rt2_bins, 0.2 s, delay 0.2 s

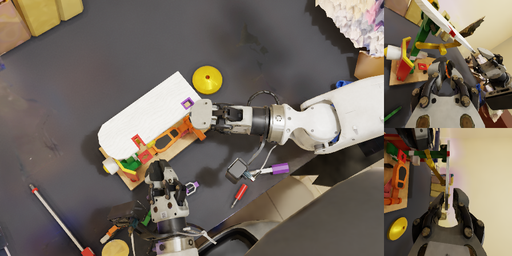R 406 -93 206, 62 78 1, -2 1 100, 20. L 372 10 152, 92 -40 0, -30 -70 65, 0. Camera 208 46 1001, 22 -15 -96, -56 -83 0

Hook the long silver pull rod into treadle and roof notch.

0 125 123 127 128 128 128 212 128 128 128 128 128 128 255
